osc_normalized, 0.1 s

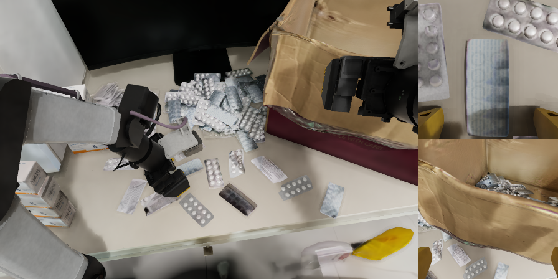R 269 -173 309, 84 2 -55, 1 -100 -1, 94. L 287 146 13, 25 -35 -91, -81 -58 0, 72. Camera -57 -6 573, 62 12 -78, 14 -99 -5

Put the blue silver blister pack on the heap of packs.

[0.000, 0.000, 0.000, 0.000, 0.000, 0.000, -1.00, -0.004, 0.000, -0.004, 0.004, -0.003, -0.012, -0.53]
